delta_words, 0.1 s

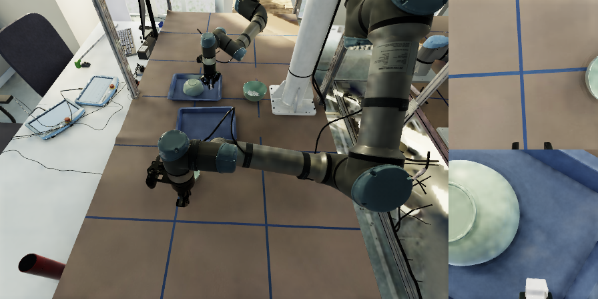R -85 940 1175, 1 100 -1, 88 0 47, 22. L -132 750 340, -3 100 0, 9 0 100, 29. Camera 999, 0 81 59, 100 0 0

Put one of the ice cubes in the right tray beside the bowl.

R left 10 down 1 away 4 tipaway 1 cw 1 tipleft 1 close 22 L open 1
